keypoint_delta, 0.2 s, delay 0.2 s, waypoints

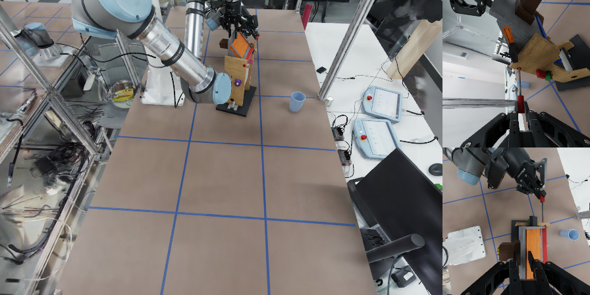R 60 607 1114, 6 100 7, 95 -3 -30, 29. L 200 695 1273, 55 43 -71, -47 87 16, 17. Camera 1008, 0 82 58, 100 0 0

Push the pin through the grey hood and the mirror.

R500500500504500499496501501 L492500476506486498491515503
